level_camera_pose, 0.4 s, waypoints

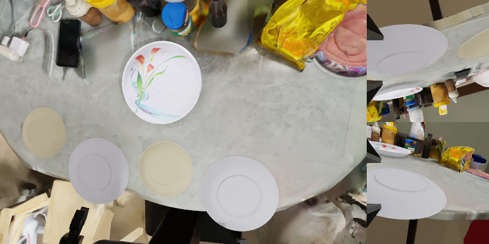R 35 655 -376, 0 34 94, 30 90 -33, 57. L -469 654 -325, 18 35 92, 37 -89 26, 57. Camera 712, -19 98 -4, 98 19 0
R509664156500534594530590467057 L383663169518535592537411526057

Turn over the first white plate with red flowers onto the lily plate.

R509673154500520598506598480055 L383673166517521596510402519055
